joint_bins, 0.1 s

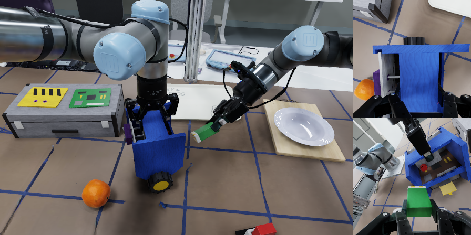R joints 90 -67 90 -69 -48 -107, 460 -61 201, -53 67 -52, 81 22 -55, 45. L joints -106 -96 -106 -68 91 -34, 453 110 189, -1 1 -100, 33 -94 -1, 61. Camera -30 24 642, 76 3 -65, 7 -100 4

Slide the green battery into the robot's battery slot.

127 131 131 124 134 117 14 128 128 128 128 128 128 61
